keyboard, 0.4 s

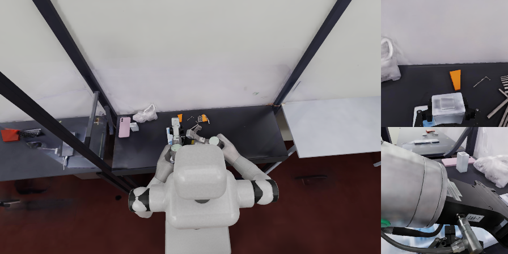R -96 1206 527, -94 29 17, 18 -2 98, 0. L -96 1176 623, -7 46 89, 100 0 8, 48. Camera 1248, 0 88 47, 100 0 0

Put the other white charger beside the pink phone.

R> d1 s1 L> r24 s1 x43
